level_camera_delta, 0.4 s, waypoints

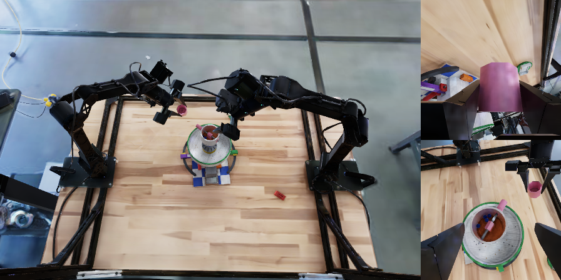R 31 721 408, -65 76 4, 14 7 99, 79. L -111 895 552, 62 78 -5, 44 -29 85, 40. Camera 1024, 1 91 42, 100 -1 0

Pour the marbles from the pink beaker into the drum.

R500500500499499500501 L495525505480496496460
